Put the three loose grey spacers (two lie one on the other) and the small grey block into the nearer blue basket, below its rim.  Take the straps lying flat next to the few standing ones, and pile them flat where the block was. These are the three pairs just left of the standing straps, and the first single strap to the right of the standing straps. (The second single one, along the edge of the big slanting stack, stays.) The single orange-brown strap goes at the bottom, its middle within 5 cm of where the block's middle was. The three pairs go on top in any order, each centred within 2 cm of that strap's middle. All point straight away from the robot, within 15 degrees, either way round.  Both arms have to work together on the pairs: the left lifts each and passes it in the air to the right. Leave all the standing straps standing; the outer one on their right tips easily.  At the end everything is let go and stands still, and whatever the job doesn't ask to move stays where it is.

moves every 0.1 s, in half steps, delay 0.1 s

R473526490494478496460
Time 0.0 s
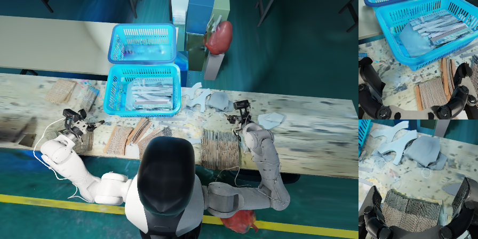C570 R577704336484558580598499520121e615708226 L381698329543526587590497456121e377740229

R448550479487458493460
R442564476485454493462
R442564476485454491481e510458493
R440564476483452491493e510450501
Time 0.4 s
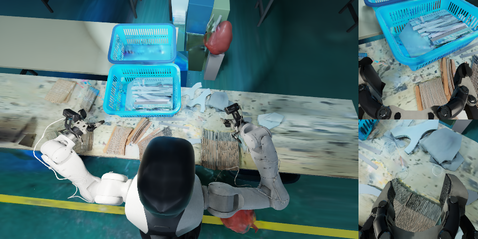C570 R566713332465564568587496548074e615708227 L381698329543526587590497456121e377740229

R448564475483454489500
R446558478487454491500
R438554478487452493500
R442550478489452491500
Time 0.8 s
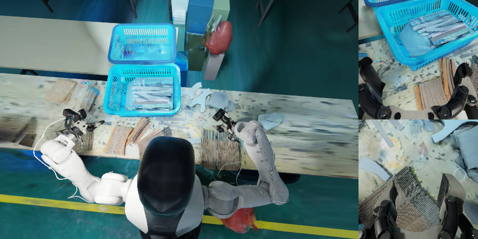C570 R555727326450575544565498576070e614708232 L381698329543526587590497456121e377740229

R442546478491454491500e487512549
R448542477493458488500e491496541
R458540477497460486500
R456540477499460486500
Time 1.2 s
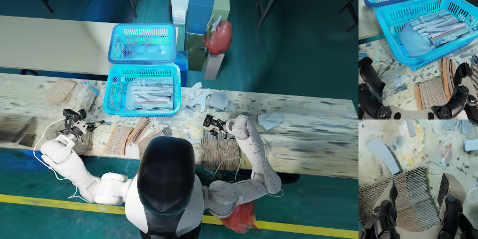C570 R545737320446581522536498593070e611712242 L381698329543526587590497456121e377740229

R456540475499460484500
R456540475499460484500e493478539
R458538475497460484500
R460540473497458484500
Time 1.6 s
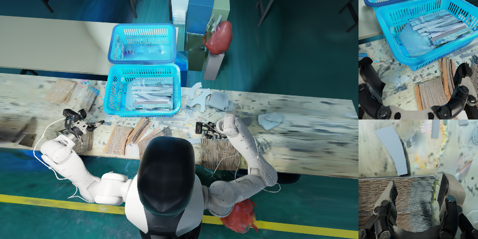C570 R537746315452587506507497600070e608712250 L381698329543526587590497456121e377740229

R458540473499458484500
R460540475499460484500
R460538475499460484500
R477522486499476490500
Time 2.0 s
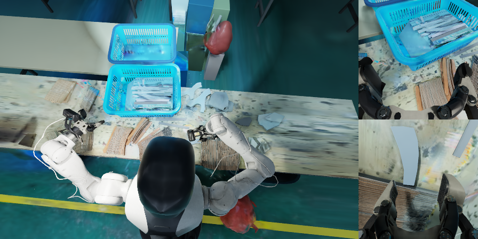C570 R528754309462592492477499597070e605709259 L381698329543526587590497456121e377740229

R494506496500492496500
hold
hold
hold
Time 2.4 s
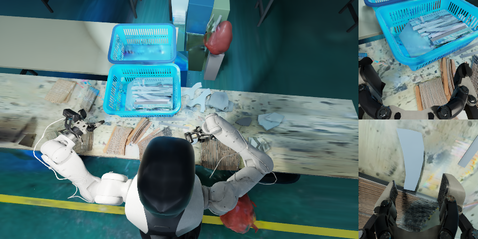C570 R527756308466593489470500595070e603707262 L381698329543526587590497456121e377740229

hold
R487516491
R477534480
R474538476498496500500
R481534481e500494502
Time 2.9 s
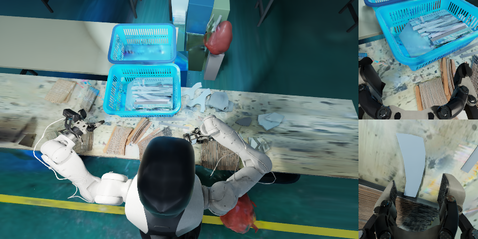C570 R524760306466594489470500595070e603709262 L381698329543526587590497456121e377740229

R485532489e502486502
R494530494
R496516496500500500460
R498506496500500500460
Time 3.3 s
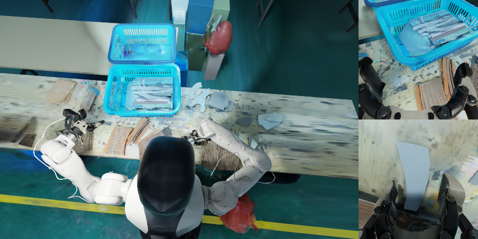C570 R522766305466593489469500595064e602709263 L381698329543526587590497456121e377740229

R500502498500500500465
R500502498500500500484
R500502498500500500485
R500502498500500500485
